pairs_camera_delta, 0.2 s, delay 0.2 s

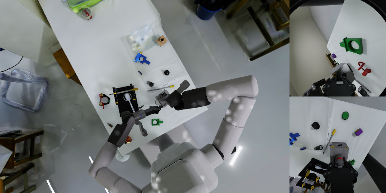R 136 15 1188, -6 2 100, 64 77 2, 30. L 109 70 1239, 84 -29 46, -52 -24 82, 0. Camera 1318, -1 -5 -100

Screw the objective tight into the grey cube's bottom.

R: position x=-1 y=+2 z=+3 rotation rx=-0.7 ry=-0.3 rz=+17.3 grip=-30 | L: position x=+0 y=+0 z=+0 rotation rx=+0.0 ry=+0.1 rz=+0.0 grip=+1
